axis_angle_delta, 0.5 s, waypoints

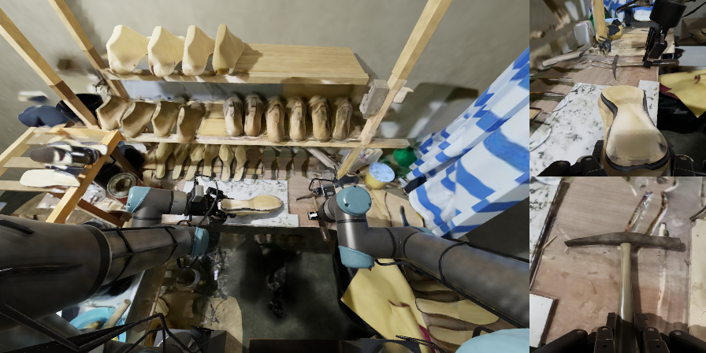R 452 -146 20, 26 4 -97, 18 -98 1, 24. L 449 193 86, 20 -79 -58, -97 -23 -2, 59. Camera 138 48 752, 56 4 -82, 4 -100 -2

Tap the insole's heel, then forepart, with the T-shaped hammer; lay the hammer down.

right position: -1.6 -0.2 1.7; rotation: 0.99 0.01 -0.10 0.4; gripper: 6.2
left position: -0.3 1.1 1.7; rotation: -0.10 0.79 -0.61 0.5; gripper: 8.7
